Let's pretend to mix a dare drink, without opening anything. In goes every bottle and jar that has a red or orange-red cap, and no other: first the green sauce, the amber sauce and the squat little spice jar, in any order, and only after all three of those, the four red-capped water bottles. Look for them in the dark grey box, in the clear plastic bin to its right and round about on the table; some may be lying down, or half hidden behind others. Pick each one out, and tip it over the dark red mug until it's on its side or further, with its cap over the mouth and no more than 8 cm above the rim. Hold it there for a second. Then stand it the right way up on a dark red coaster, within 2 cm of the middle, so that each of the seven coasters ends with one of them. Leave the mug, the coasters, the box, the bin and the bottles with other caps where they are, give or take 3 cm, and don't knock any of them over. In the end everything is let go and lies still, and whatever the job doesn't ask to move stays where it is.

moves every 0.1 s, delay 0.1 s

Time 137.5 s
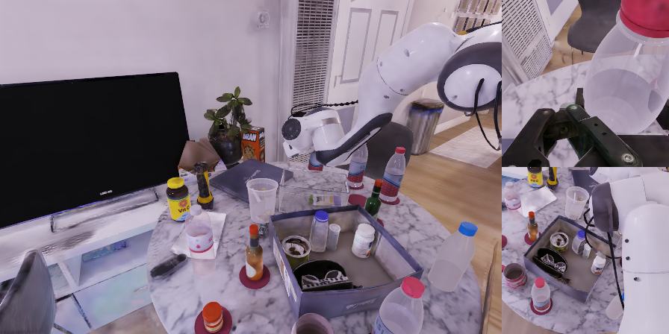C527 R573609489548551571578513438066e603514360

R503492495
R502493495
R502497495
R501500496
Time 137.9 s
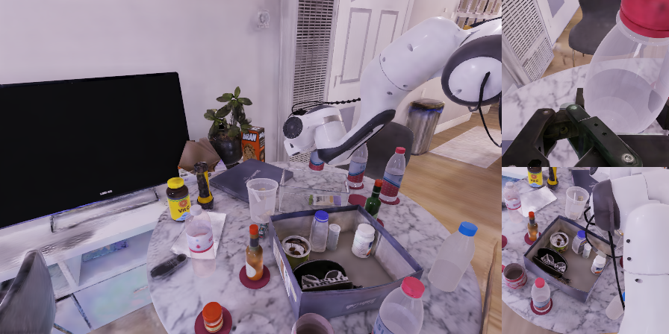C527 R574607488548550572578513439066e604513360

R500503498
R500503500
R499503501
R498501502
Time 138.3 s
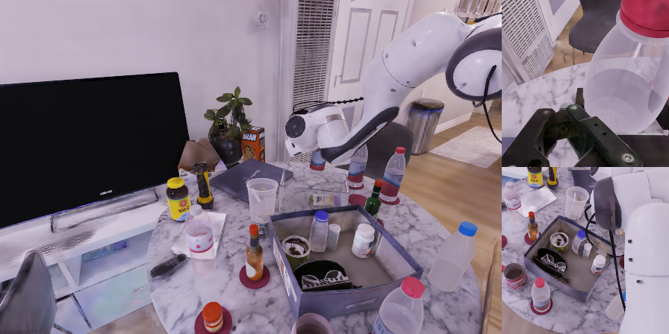C527 R574607487547551572579513440066e604511359

R498501502
R498500502
R499500503
R499500503
R499500503
R499500503
R499500503
R499501502
R500502502
R500502502
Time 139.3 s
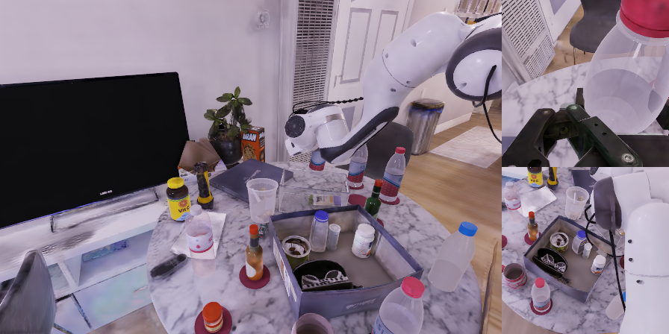C527 R574607487547551572579513440066e604511359

R501502501
R501502501
R501502501
hold
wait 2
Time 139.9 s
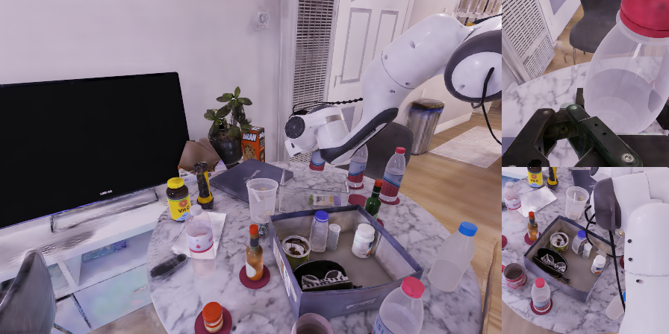C527 R574607487547551572579513440066e604511360

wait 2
R502492497504502501490
R505485494507504501490
R503473482513507503490
R501462470518510506490
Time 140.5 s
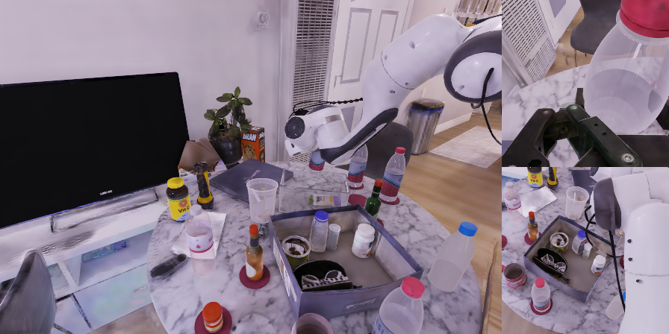C527 R574606488547549573577517439066e604511359

R497455455522512508490
R497453443524513510490
R499459436523513511490
R503466434522513512490
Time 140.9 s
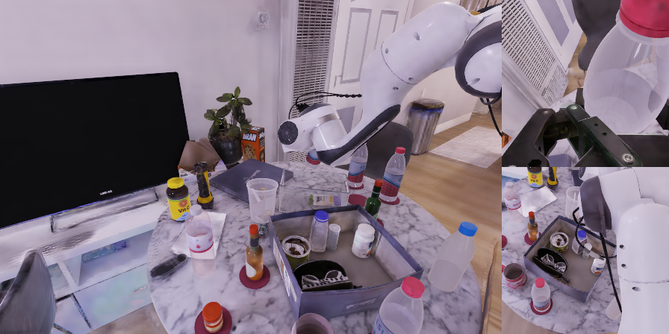C527 R569595477552536577566540436066e600506350

R507477430520516513490
R510486427519518514490
R508493420520519516490
R505497413521520517490
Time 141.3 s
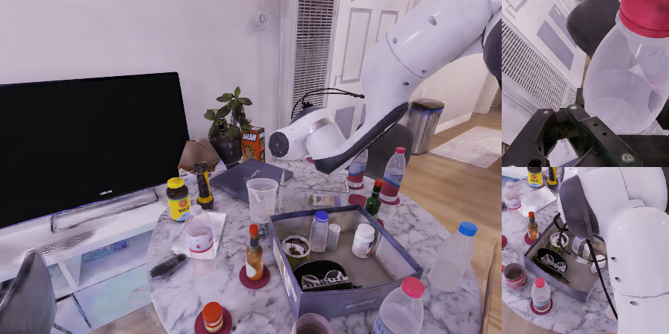C527 R568591460558529576551559438066e597502341

R500501405524521517490
R498503401525522518490
R496506400527523518490
R496508403528523518490
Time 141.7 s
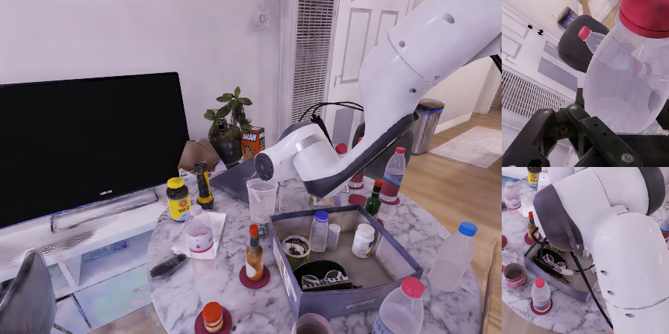C527 R565593434568524569526581447066e593501330

R495511406529524518490
R493512409530525518490
R490513410531526518490
R488514411532526518490
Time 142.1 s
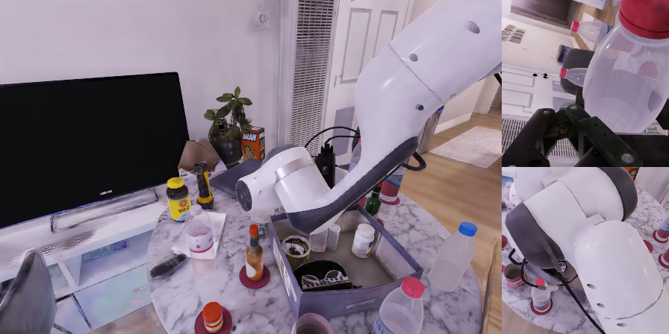C527 R562597405578521559497595469066e588505320

R486514411533527518490
R485514410534527518490
R485515410535527519490
R484515410535528519490
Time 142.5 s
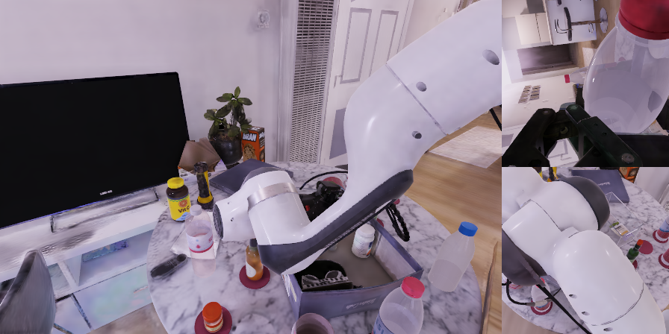C527 R558602377587523544472596504066e584512312

R484515412536528519490
R484514414536528519490
R486512425533526516490
R489510434530523514490
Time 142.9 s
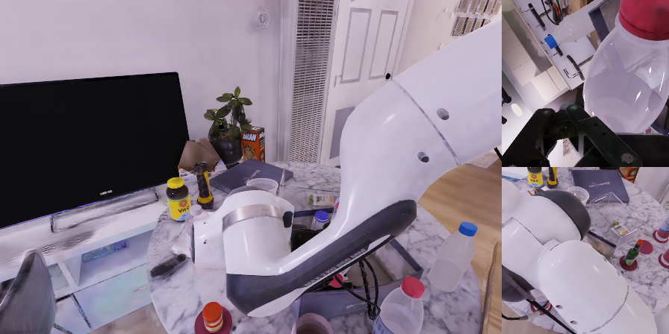C527 R553609350591531529459579545066e582518305

R492508452524518511490
R494506465518514509490
R496503479513510506490
R496502488510506505490
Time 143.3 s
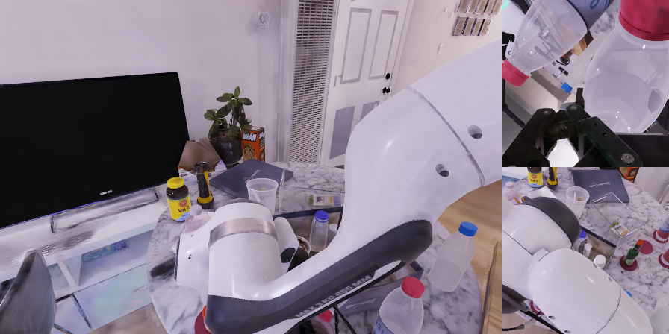C527 R550612335590538522458561568066e581520301

R498501494506504503490
R499501496504503502490
R500500497502502501490
R501500497
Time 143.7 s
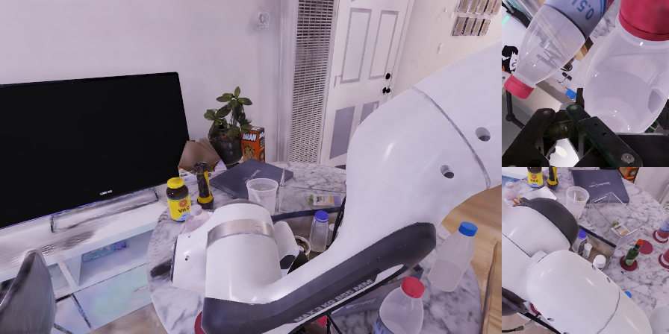C527 R549613334590539521459555573066e581520300

R501500496
R501500496
R501500496
R501500498
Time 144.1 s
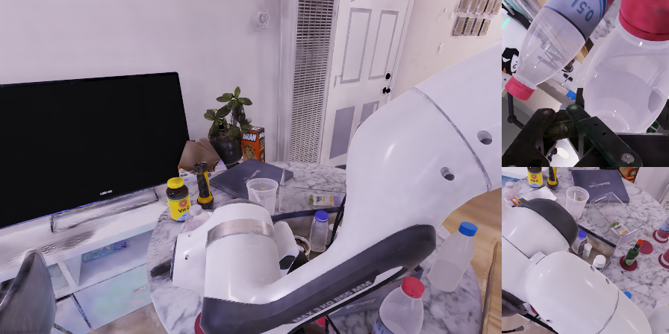C527 R549613333590539521459554573066e581520299

hold
hold
hold
hold
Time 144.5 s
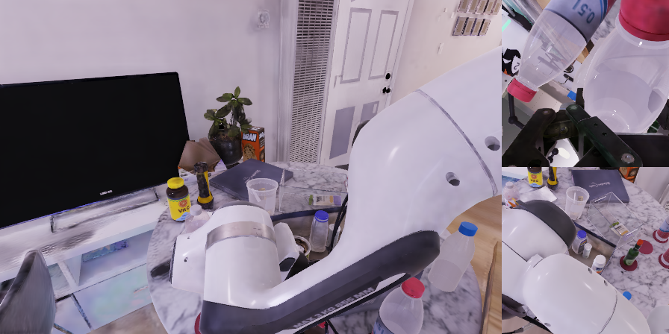C527 R549613333590539521459554574066e581520298

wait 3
R501499508496497500490
R501498517493493500490
R508493529486489498490
R515487538480486496490
R526479552472482494490
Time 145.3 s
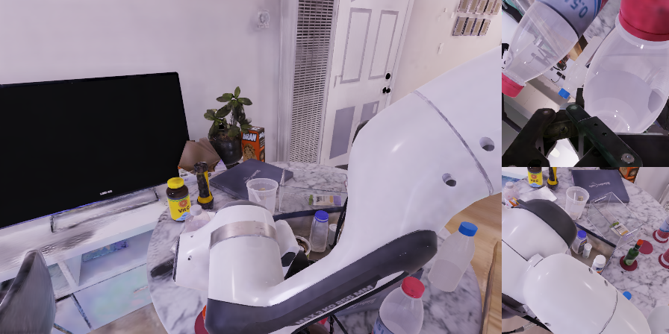C527 R550614339588540524455561565066e582518300

R534473562465479492490
R542469570460477491490
R546467573456476490490
R549467574455475490490
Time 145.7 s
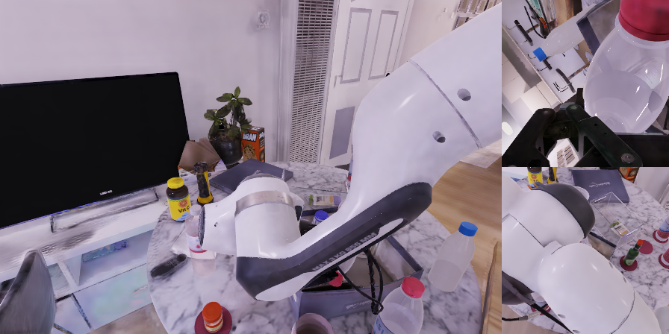C527 R557609357588540527452580536066e585510305

R549468573456474491490
R548469572457474491490
R547470571458474491490
R545472571459474492490
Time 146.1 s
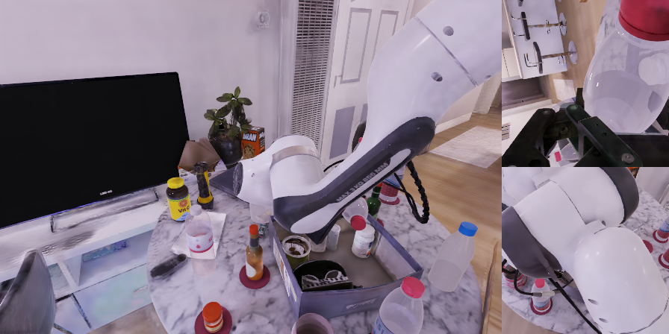C527 R572600385586542529461591483066e594497318

R544473572460474492490
R543475572461475492490
R542477572462476492490
R540482568465478493490
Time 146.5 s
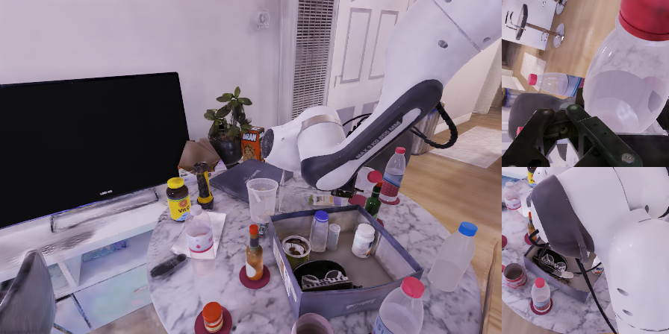C527 R584595405584546530475580446066e601490326

R539486565467479493490
R536492559470480493490
R534496555472481493490
R531503553474482494490
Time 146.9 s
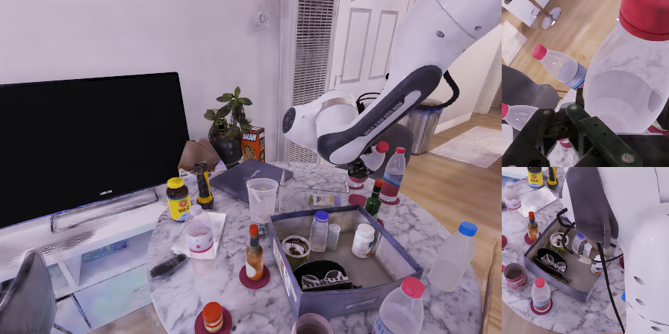C527 R597593424582550528492558419066e607487335

R529507552474483494490
R525516553475483494490
R522524554475484495490
R515536556475484497490
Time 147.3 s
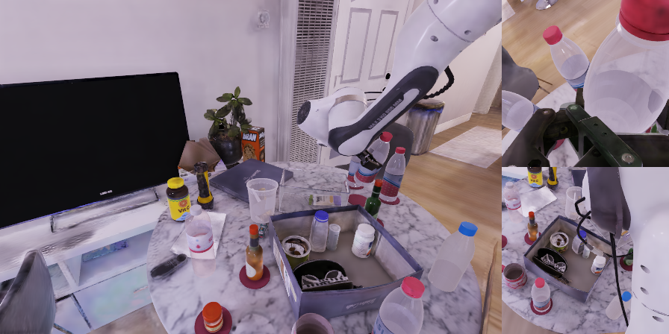C527 R608597437581554525506534406066e610489343

R510547556474486498490
R502552553477487499490
R497553550479488499490
R492548540485491500490
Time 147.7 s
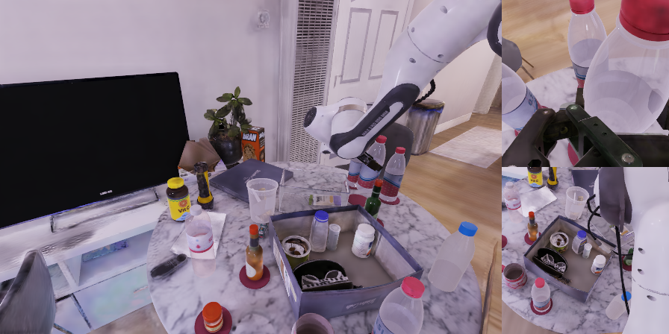C527 R615609450579557521519511402066e609497353

R489541532490493500490
R488533522494495501490
R488528516497497501490
R492517512499498499490
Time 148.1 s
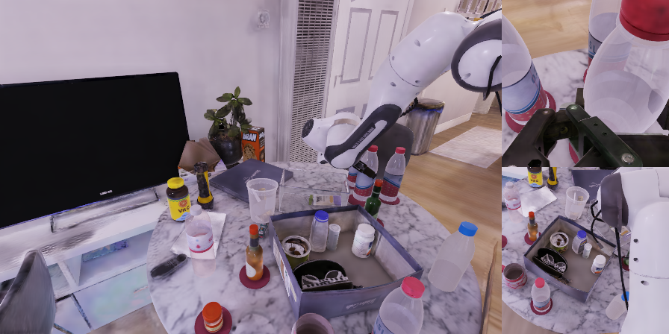C527 R615621457579559520524501403066e607508360

R496509510500499498490
R497503509
R497499509
R497497508
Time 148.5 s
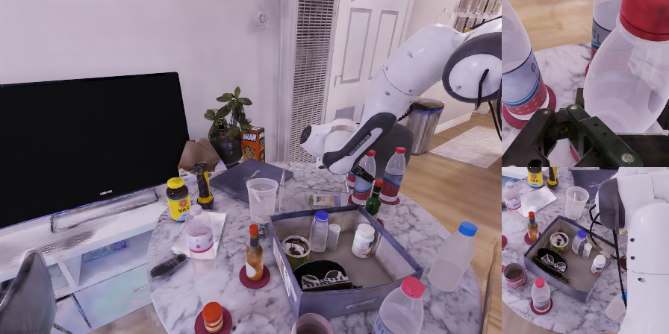C527 R614625458579558520525500403066e606512362

R497497508
R498497507
R498497507
R498498506
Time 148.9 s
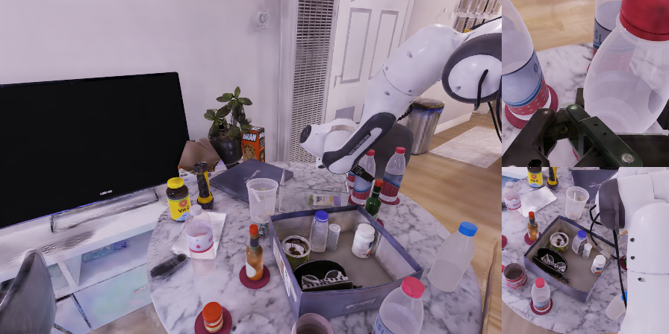C527 R614625459579558520524501403066e606512362

R498498504
R499499502
hold
hold
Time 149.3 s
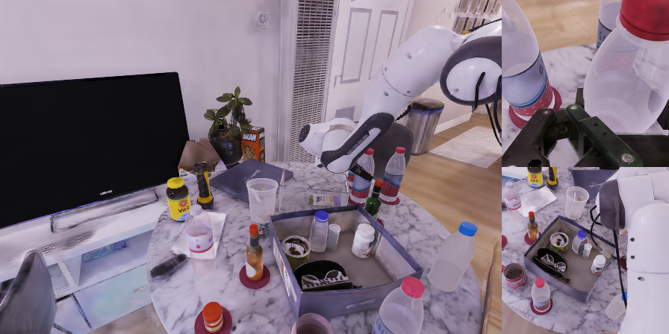C527 R614625460579558520524501403066e606513362

hold
hold
hold
R500501500
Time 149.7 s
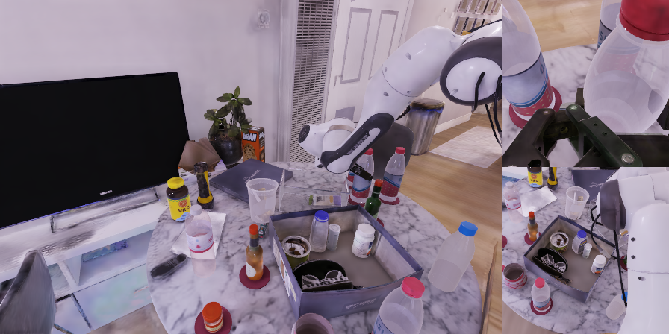C527 R614625460579557520525500403066e606513363

R499504500
R500504500
R501503501
R501502501500500500523
R500502501500500500523
R500501501500500500523
